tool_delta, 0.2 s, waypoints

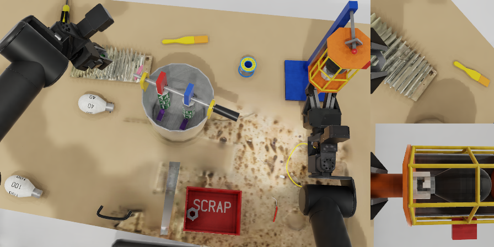R 346 969 384, 4 -14 99, 100 1 -4, 30. L -218 992 461, 36 90 23, 53 1 -85, 28. Camera 1087, 0 96 27, 100 0 0

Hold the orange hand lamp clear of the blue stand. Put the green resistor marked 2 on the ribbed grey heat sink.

R503500501500501500470 L497497521500500497472
